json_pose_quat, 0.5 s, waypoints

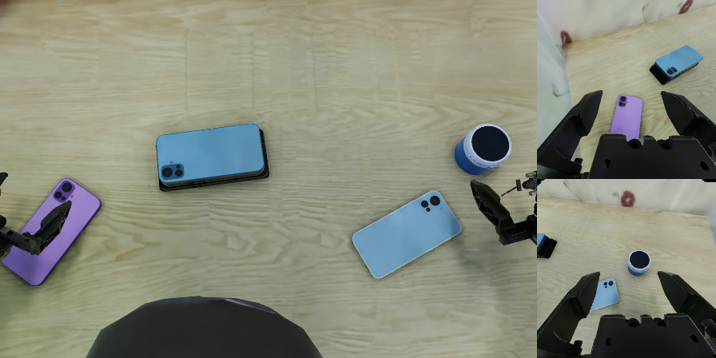R 268 -299 128, 74 21 -64, 24 -97 -5, 82. L 246 266 119, 76 -32 -57, -39 -92 -1, 82. Camera 111 -15 705, 26 0 -97, 1 -100 0
{"right": {"position": [0.268, -0.299, 0.128], "rotation": [0.073, -0.901, -0.099, -0.416], "gripper": 0.082}, "left": {"position": [0.246, 0.266, 0.119], "rotation": [0.088, 0.868, -0.179, 0.454], "gripper": 0.082}}

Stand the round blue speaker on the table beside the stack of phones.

{"right": {"position": [0.288, -0.317, 0.088], "rotation": [0.029, -0.919, -0.046, -0.390]}, "left": {"position": [0.210, 0.291, 0.052], "rotation": [0.097, 0.904, -0.272, 0.316]}}
